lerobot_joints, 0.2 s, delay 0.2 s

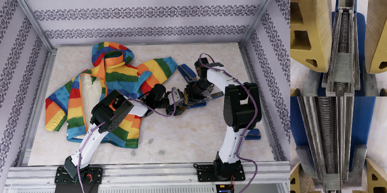R joints 7 110 78 -57 -23 91, 339 -193 48, -6 38 -92, -99 -12 2, 20. L joints -45 137 77 35 30 14, 340 -176 11, 16 -91 -38, -98 -18 1, 59. Camera -150 8 953, 49 1 -87, -2 -100 -1
{"right_j1.pos": 7.2, "right_j2.pos": 110.5, "right_j3.pos": 78.0, "right_j4.pos": -57.4, "right_j5.pos": -23.2, "right_j6.pos": 90.9, "right_grip.pos": 21, "left_j1.pos": -44.6, "left_j2.pos": 137.2, "left_j3.pos": 77.2, "left_j4.pos": 34.5, "left_j5.pos": 30.5, "left_j6.pos": 13.7, "left_grip.pos": 62}

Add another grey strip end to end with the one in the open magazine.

{"right_j1.pos": 6.6, "right_j2.pos": 102.3, "right_j3.pos": 81.6, "right_j4.pos": -71.8, "right_j5.pos": -15.3, "right_j6.pos": 75.1, "right_grip.pos": 21, "left_j1.pos": -44.6, "left_j2.pos": 137.2, "left_j3.pos": 77.2, "left_j4.pos": 34.5, "left_j5.pos": 30.5, "left_j6.pos": 13.7, "left_grip.pos": 47}
